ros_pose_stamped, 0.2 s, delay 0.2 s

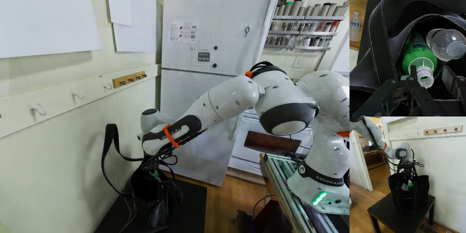R 701 30 284, -4 -5 -100, -26 96 -4, 42. Camera 480 556 879, 21 -88 -44, -96 -26 7
pose: {position: {x: 0.7006, y: 0.0302, z: 0.2841}, orientation: {x: 0.130, y: -0.991, z: 0.023, w: 0.023}}
gripper: {position: 0.0418}

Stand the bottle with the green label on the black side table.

pose: {position: {x: 0.7140, y: 0.0295, z: 0.2658}, orientation: {x: 0.119, y: -0.993, z: 0.021, w: 0.016}}
gripper: {position: 0.0411}
